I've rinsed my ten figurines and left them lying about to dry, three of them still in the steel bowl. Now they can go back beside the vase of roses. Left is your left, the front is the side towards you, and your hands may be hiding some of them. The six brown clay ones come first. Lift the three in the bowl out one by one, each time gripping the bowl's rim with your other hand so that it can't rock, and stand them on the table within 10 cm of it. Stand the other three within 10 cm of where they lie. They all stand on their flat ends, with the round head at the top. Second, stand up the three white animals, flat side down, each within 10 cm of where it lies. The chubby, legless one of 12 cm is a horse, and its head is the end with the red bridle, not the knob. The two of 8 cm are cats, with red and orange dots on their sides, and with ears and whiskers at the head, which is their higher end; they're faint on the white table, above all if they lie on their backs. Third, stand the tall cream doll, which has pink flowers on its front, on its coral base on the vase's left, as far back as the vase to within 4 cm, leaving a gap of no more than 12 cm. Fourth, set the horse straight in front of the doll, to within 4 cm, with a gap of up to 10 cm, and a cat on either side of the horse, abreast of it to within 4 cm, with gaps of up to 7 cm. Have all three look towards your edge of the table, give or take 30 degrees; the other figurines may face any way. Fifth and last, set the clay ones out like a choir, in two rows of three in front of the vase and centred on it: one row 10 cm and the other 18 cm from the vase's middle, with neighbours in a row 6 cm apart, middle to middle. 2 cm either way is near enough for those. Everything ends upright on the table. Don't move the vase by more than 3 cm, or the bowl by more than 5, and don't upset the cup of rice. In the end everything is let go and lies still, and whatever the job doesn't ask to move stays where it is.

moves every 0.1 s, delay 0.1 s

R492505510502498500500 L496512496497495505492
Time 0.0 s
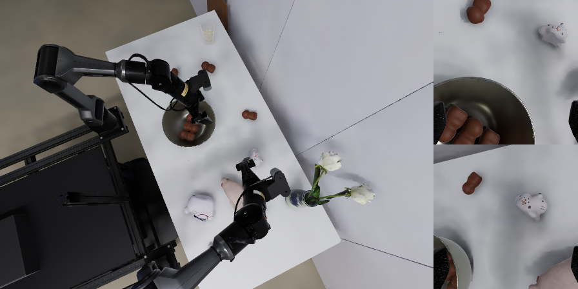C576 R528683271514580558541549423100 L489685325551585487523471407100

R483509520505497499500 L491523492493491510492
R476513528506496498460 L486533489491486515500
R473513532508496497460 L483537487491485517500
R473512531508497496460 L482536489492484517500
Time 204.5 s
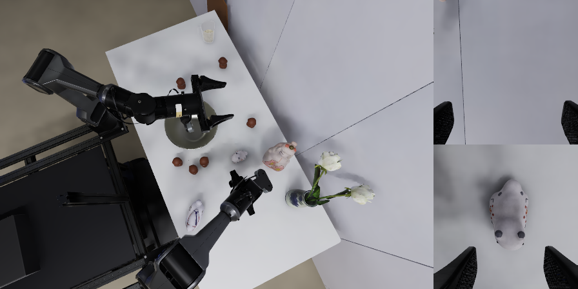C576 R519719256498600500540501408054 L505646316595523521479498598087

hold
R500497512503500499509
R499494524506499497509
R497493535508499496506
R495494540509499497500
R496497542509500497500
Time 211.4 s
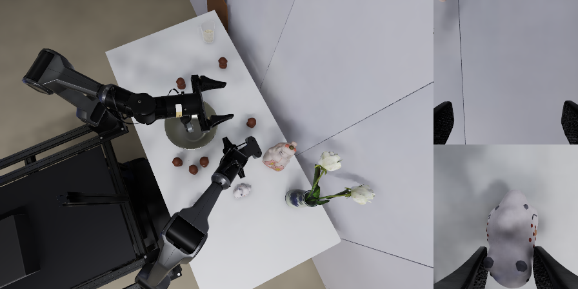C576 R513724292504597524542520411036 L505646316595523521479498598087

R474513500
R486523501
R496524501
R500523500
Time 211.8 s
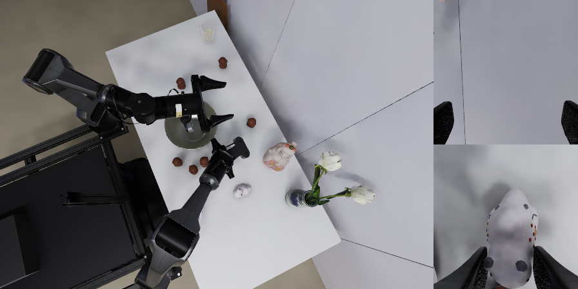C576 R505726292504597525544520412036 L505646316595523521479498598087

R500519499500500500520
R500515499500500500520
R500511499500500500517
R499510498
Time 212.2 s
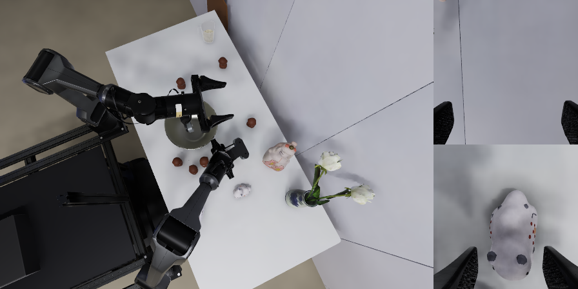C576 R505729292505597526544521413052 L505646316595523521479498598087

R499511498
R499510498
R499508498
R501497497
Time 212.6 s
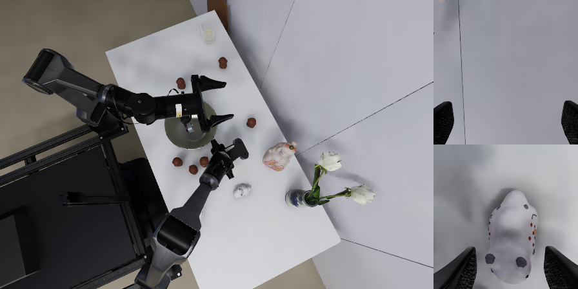C576 R505731292505596526544521413054 L505646316595523521479498598087

R503485496
R505470494
R506456492
R506462495
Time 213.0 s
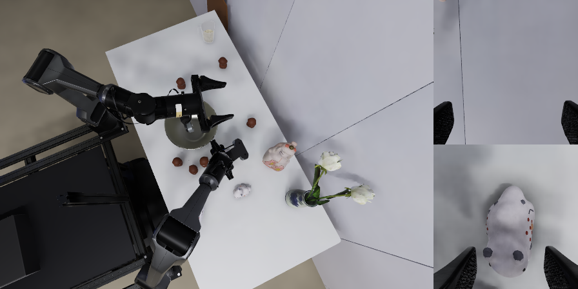C576 R504730291505597525544520412054 L505646316595523521479498598087

R505476497
R503489498
R502493498
R502493498
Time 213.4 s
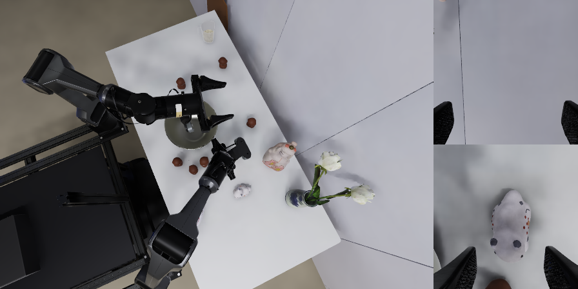C576 R505722290505597525544521412054 L505646316595523521479498598087

R502493498
R502493499
R501494500
R500497500
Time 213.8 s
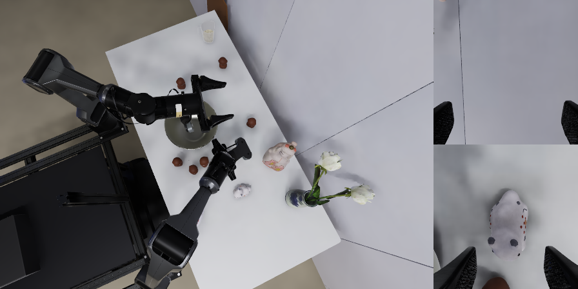C576 R506721290505597525544520413054 L505646316595523521479498598087

R500499500
hold
hold
hold
R494497488498495499531
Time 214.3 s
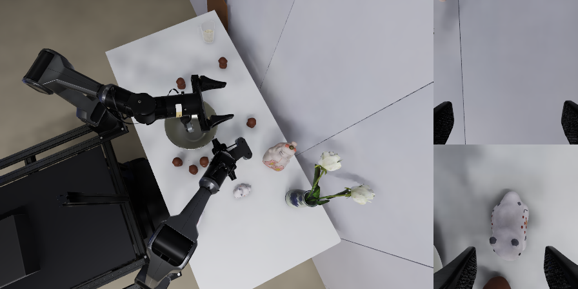C576 R506720290505597525544521413054 L505646316595523521479498598087

R488494475496490498531
R483493465494486497518
R480494461494484497500
R480496459493483497500
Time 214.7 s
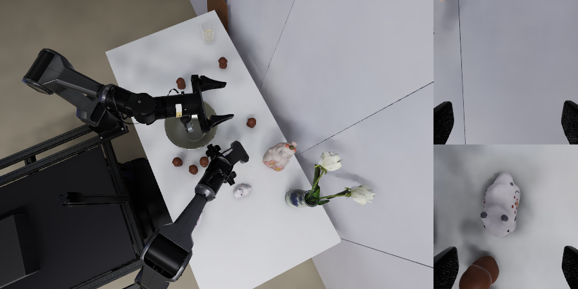C576 R502717283504597523553518417084 L505646316595523521479498598087

R481497459493483497500
R481498458493483497500
R481498458494483498500
R480499458494484498500
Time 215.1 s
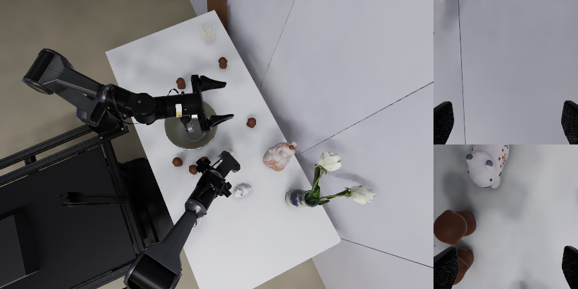C576 R496714272503598519566513426084 L505646316595523521479498598087

R480499458494484498500
R479497459495484498500
R480496459496484498500
R481495459497485497500
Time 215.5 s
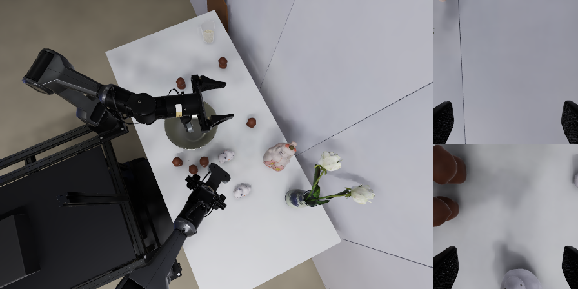C576 R488712257501599515580508440084 L505646316595523521479498598087

R481495458497485497500
R487498471497490498500
R488499474498491498500
R489500475498491497500
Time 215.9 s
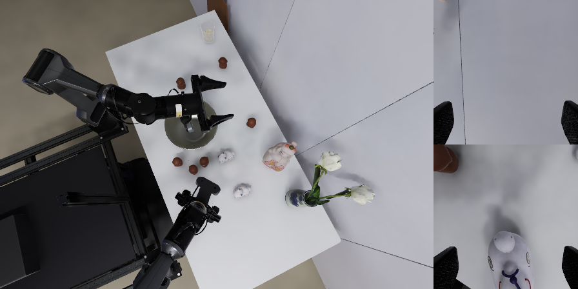C576 R482709247501599514587506452084 L505646316595523521479498598087

R489500474498491497500
R493501481498494498500
R493502484498495499500
R494503485499495499500
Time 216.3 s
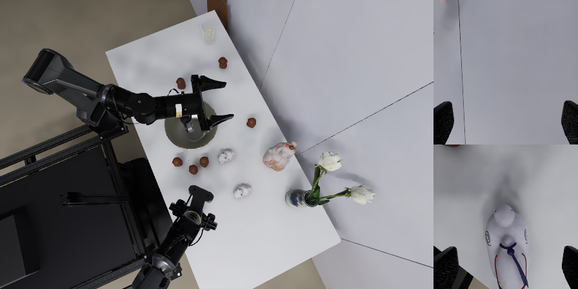C576 R479708240503599515591504459084 L505646316595523521479498598087

R494503484499495499500
R494503486498496499500
R494503488498497499500
R494503489498497499500
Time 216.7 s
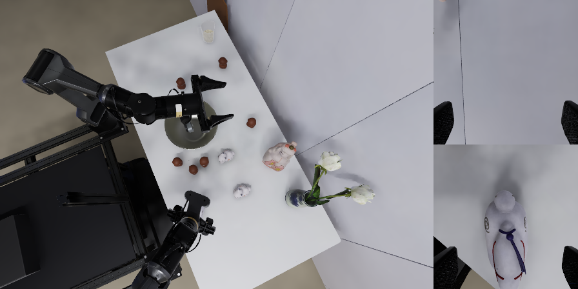C576 R478708236503599515593503463084 L505646316595523521479498598087

R494503489499496499500
R495503489499496499500
R496503492498497499500
R498504494
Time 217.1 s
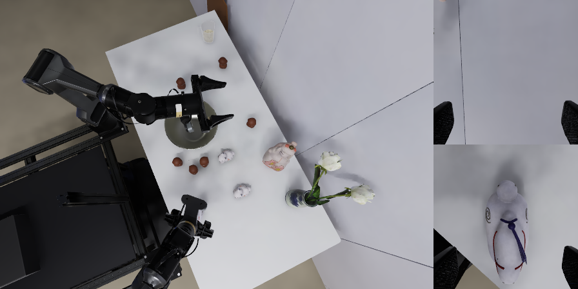C576 R476707234504599516594501466084 L505646316595523521479498598087

R498504496
R498504496
R499503497
R499503497
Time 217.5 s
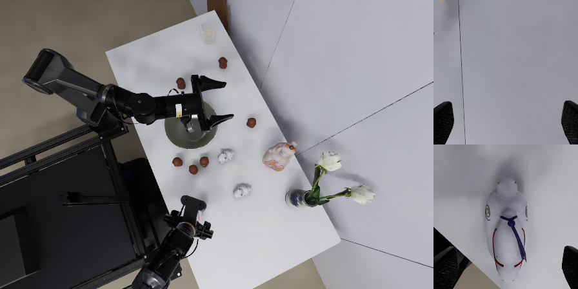C576 R476707233504599515594501466084 L505646316595523521479498598087

R499503497
R499502498
hold
hold
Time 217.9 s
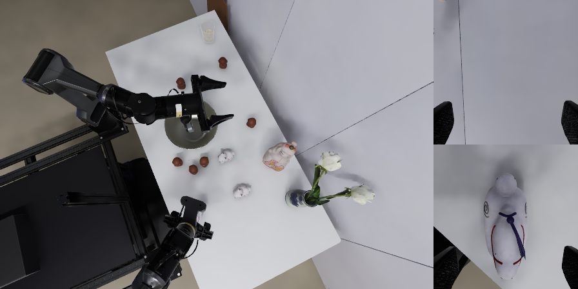C576 R476708232504599514594500467084 L505646316595523521479498598087

hold
R499513502
R499526503500499500500
R500529504
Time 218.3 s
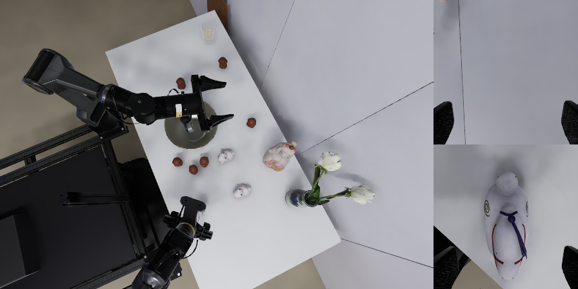C576 R475710232504599513594501467084 L505646316595523521479498598087

R501525506
R502519506
R502517506
R503517506
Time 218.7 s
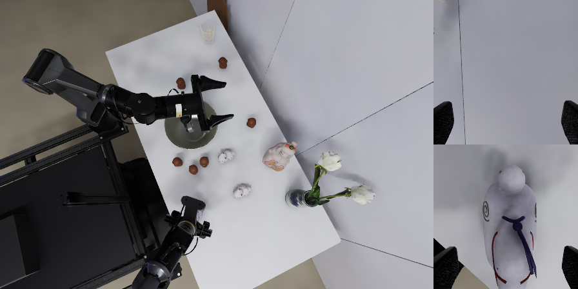C576 R475717232504599513595501467084 L505646316595523521479498598087

R503517506
R503517506
R503516506
R503516506
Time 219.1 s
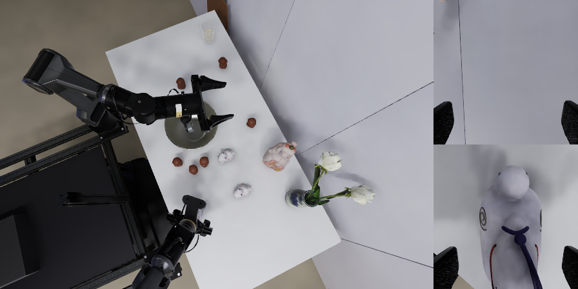C576 R475723233504599513595501467084 L505646316595523521479498598087

R503516506
R502517506
R502517505
R502515505
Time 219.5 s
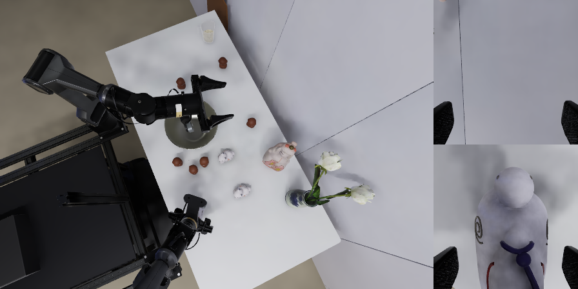C576 R475728234504599513595501467084 L505646316595523521479498598087

R502514504
R502509504502499499490
R501505503502499499490
R501503502501499500494
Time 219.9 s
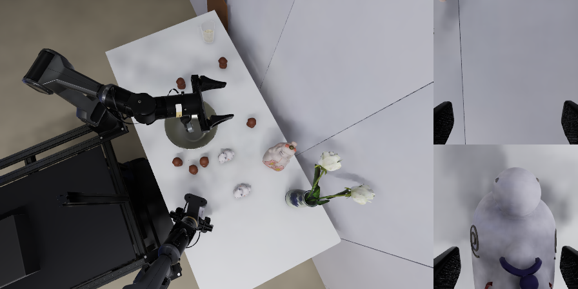C576 R475731235504599513595500468078 L505646316595523521479498598087

R501502502
R501502502
R502501502
R502501502501501500460
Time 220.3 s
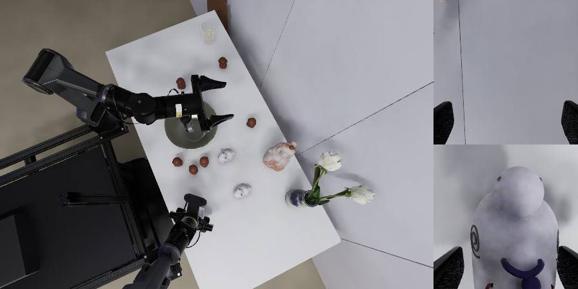C576 R475732235504599513595500469076 L505646316595523521479498598087

R501500502501501500460
R502500502501501499460
R501500501501500499460
R501500501501500500460
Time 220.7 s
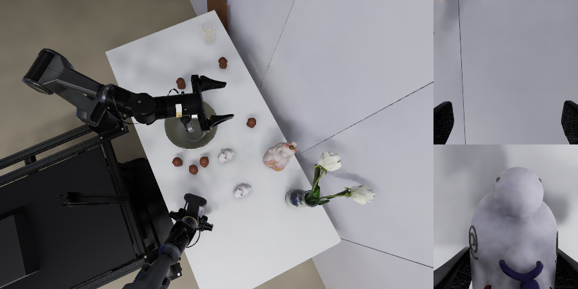C576 R475732235504599514595501469059 L505646316595523521479498598087

R501500501501500500460
R501485501
R501470501
R500472500
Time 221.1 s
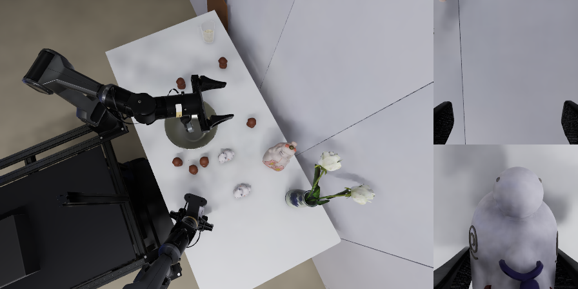C576 R476730235504599515595501468059 L505646316595523521479498598087

R499482499
R498492498
R499494500
R499494501
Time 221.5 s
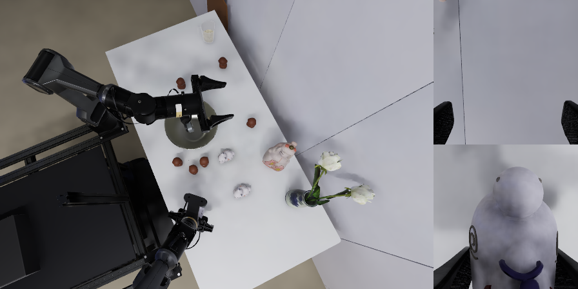C576 R476726235504599514595501468059 L505646316595523521479498598087

R499494501
R500495500
R500497500
hold
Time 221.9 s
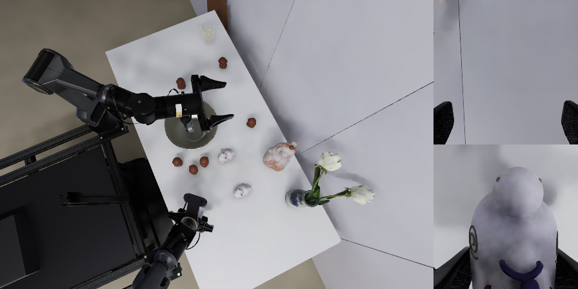C576 R476725235504599514595501468059 L505646316595523521479498598087

hold
hold
R509498511500505500490
R517495522500509501490
R524495530499513501490
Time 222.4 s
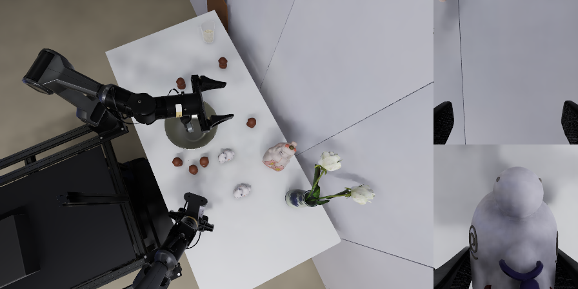C576 R476724236504599515595501468059 L505646316595523521479498598087

R526497531499515502490
R526499529498516502490
R526501528498516502490
R526502528498516502490
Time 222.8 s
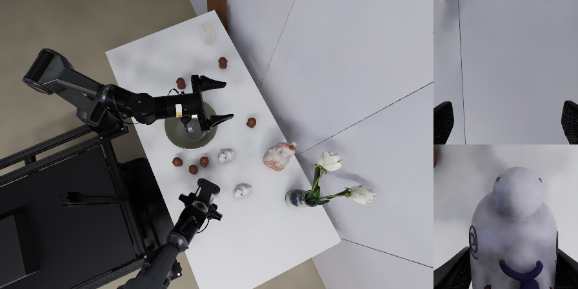C576 R486721249505599515588502452059 L505646316595523521479498598087

R527502528499517502490
R528502528499518502490
R528502528500519502490
R529503527499520501490
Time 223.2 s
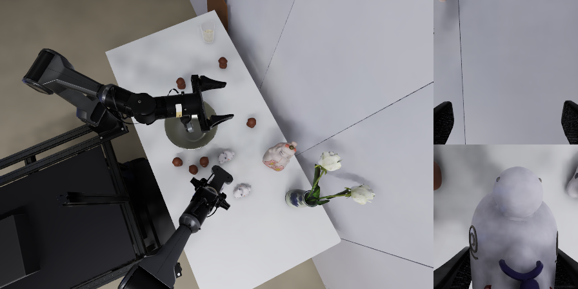C576 R493721258506599514579504439059 L505646316595523521479498598087

R530503526499520501490
R532505524499520501490
R534507522498520500490
R536509519497520499490
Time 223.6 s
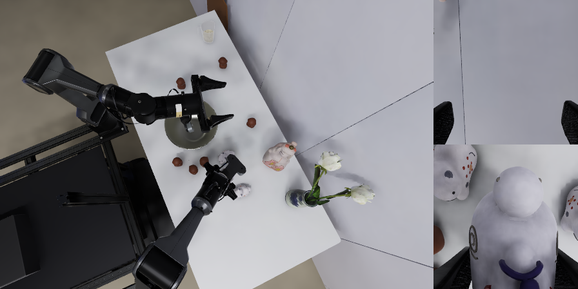C576 R503721269508599514565505424059 L505646316595523521479498598087

R537511517496520499490
R531519511496516499490
R525527507497513499490
R515529501497508499490
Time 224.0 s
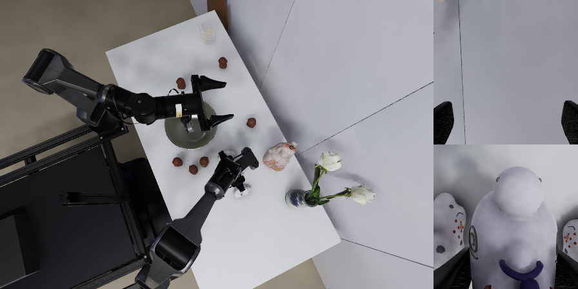C576 R515725277512599509547502412059 L505646316595523521479498598087

R509526498498505499490
R506516499500502498520
R506508500501501498520
R505506499500501499517
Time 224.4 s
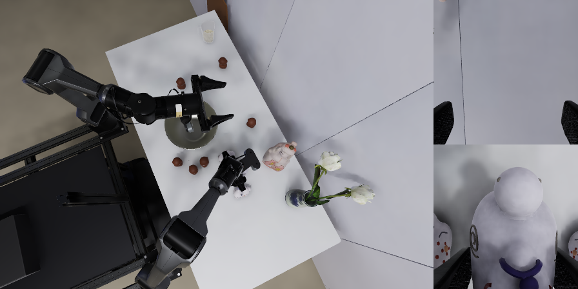C576 R517731277512599506543500410061 L505646316595523521479498598087

R503506497
R503506497
R503506497
R502505497
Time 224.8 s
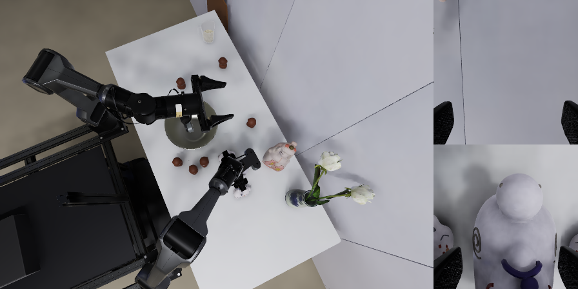C576 R517731277513599507543501410078 L505646316595523521479498598087

R503488498
R503470500
R502449500
R501433498
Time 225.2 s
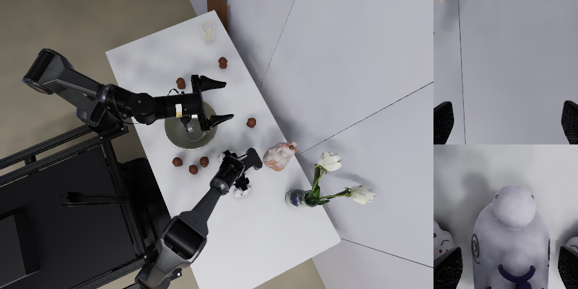C576 R519728277514599506542500409078 L505646316595523521479498598087

R498448498
R496471498
R495490497
R495496498
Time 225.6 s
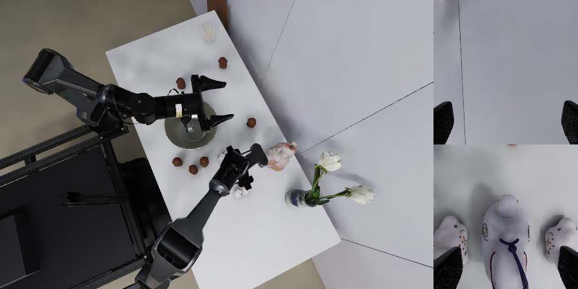C576 R520713277515599506541500409078 L505646316595523521479498598087

R496496499
R496496499
R497496499
R498496500
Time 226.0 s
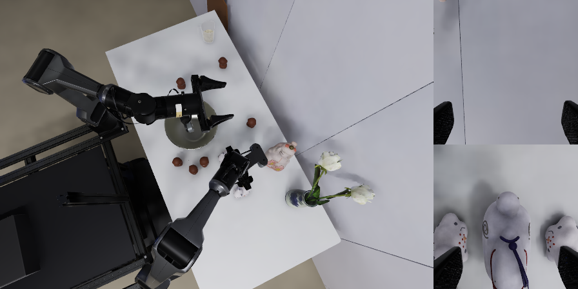C576 R520713277514599506541500409078 L505646316595523521479498598087

R499497501
hold
hold
hold
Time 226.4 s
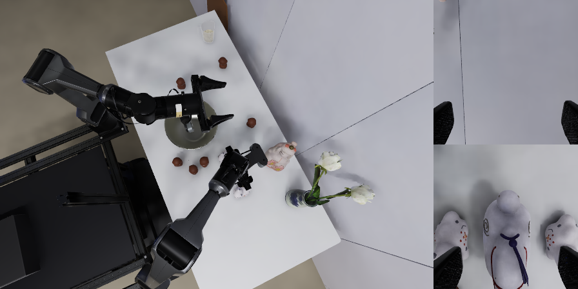C576 R519713277513599506542500409078 L505646316595523521479498598087

hold
R488495501501498494500
R477490503502495489500
R467488505505493485483
R463489509507491483483
R462495510509490484490
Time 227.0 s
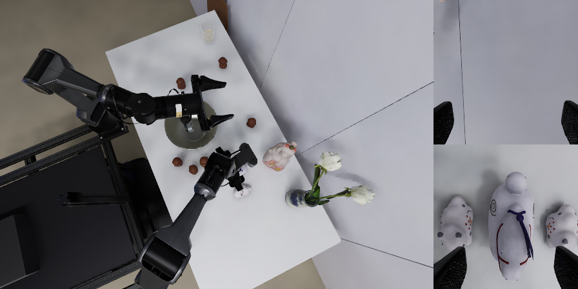C576 R511709277523597509547497412067 L505646316595523521479498598087

R462500510510489486500
R463507511510487489500
R463511513510485491500
R465513512509485494500
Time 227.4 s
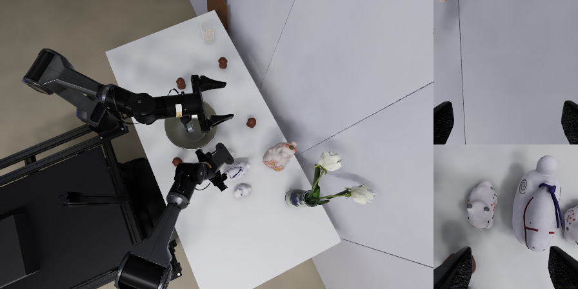C576 R499709278535591521557497418062 L505646316595523521479498598087

R468513511508487497500
R473511509507489499500
R482507507505493499500
R484506505503494500500
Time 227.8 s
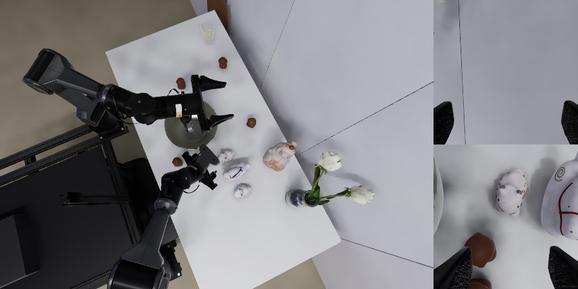C576 R490712281535588532567500426062 L505646316595523521479498598087

R485506504503494500500
R485507503502494501500
R486507503502494501500
R487506503502495501500
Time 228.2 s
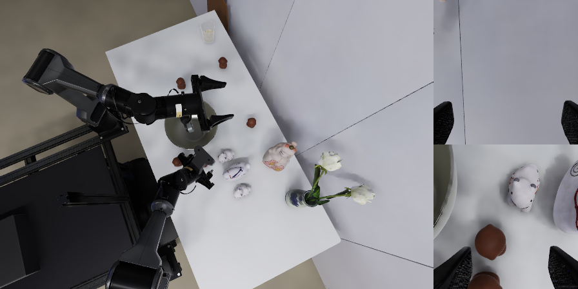C576 R486713281534587535571501430062 L505646316595523521479498598087

R487505503502495500500
R487505503502495500500
R487505502502495500500
R490504502502497501500
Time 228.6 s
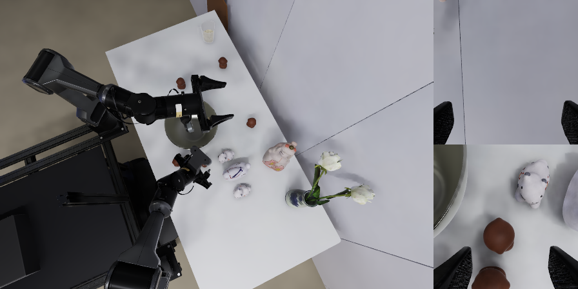C576 R484714282532587537573502432062 L505646316595523521479498598087

R493504502
R495503502
R495503501
R495503501
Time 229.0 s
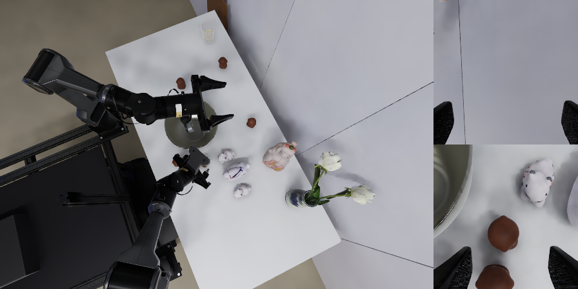C576 R482715282532587539574503433062 L505646316595523521479498598087

R495503501
R496502501
R498501501
hold
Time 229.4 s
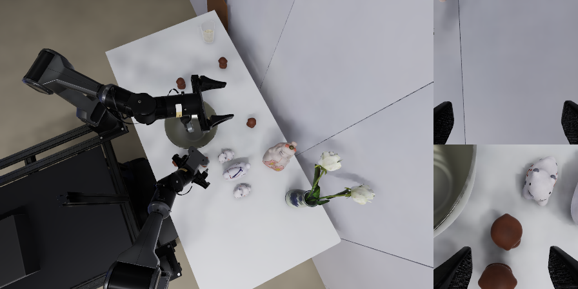C576 R481715282531586540575504434062 L505646316595523521479498598087

hold
hold
R503511505499499499500
R506521511
R509527514
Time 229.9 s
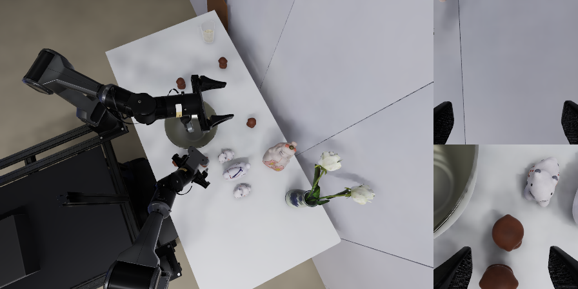C576 R481716283531586540575503434062 L505646316595523521479498598087

R511527515
R511522513
R511518511
R510513508
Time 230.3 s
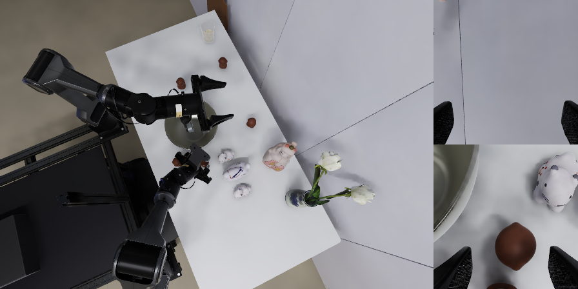C576 R483725287530587540577503436062 L505646316595523521479498598087

R509510506499501500500
R507507504499501500489
R506504502499501500489
R505503501500501500493
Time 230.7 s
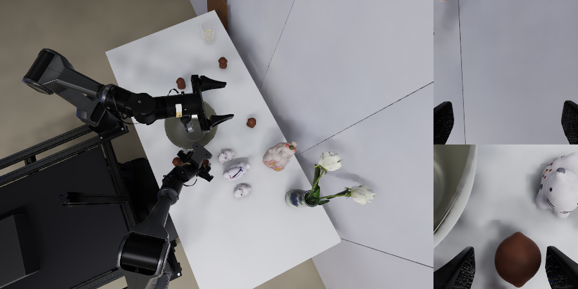C576 R484727289530587540577503436057 L505646316595523521479498598087

R505502500
R505502500
R505503500
R504502500
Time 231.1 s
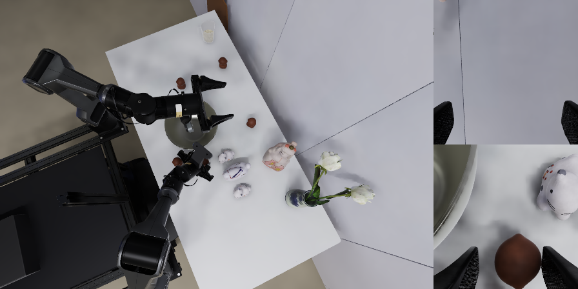C576 R484727289530586540577503436050 L505646316595523521479498598087

R502501500499501500460
R501500500500501500460
R501500500500501500463
R501500499500501500465
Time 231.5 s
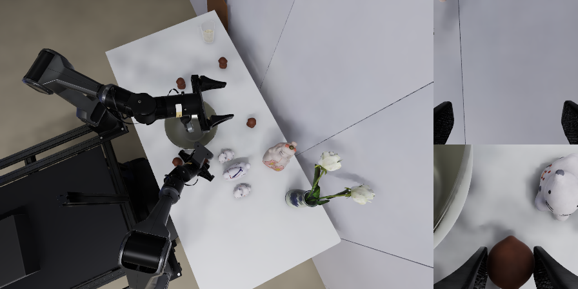C576 R485728289530587540576503435036 L505646316595523521479498598087

R501500499499500500465
R501500499499500500465
R500485499
R500470500
